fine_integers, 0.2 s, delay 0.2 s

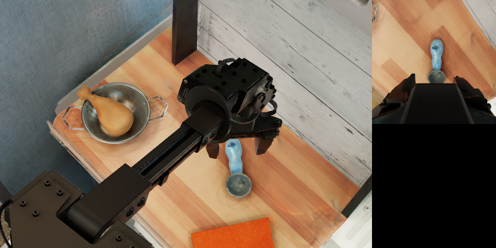R 352 73 93, 0 -1 -100, 79 -62 1, 48. Camera 97 -115 774, 30 33 -90, 74 -67 0
35190,7253,9330,28166,13720,14,4843

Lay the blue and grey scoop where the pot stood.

done
